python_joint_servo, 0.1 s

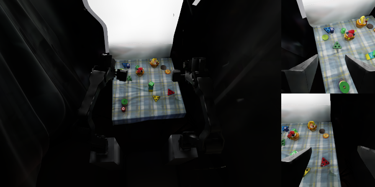R joints -1 70 73 -44 0 -1, 353 -254 271, 76 -1 -65, 0 -100 1, 86. L joints -13 84 80 -43 0 0, 395 160 239, 67 -14 -73, -22 -97 -1, 50. Camera -176 34 979, 49 -3 -87, -5 -100 1
right.servo_j([-0.015, 1.218, 1.276, -0.768, -0.002, -0.018])
right.gripper.move(0.086)
left.servo_j([-0.220, 1.466, 1.403, -0.754, -0.004, 0.007])
left.gripper.move(0.050)

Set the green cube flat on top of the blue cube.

left.servo_j([-0.068, 1.292, 1.319, -0.774, -0.007, 0.005])
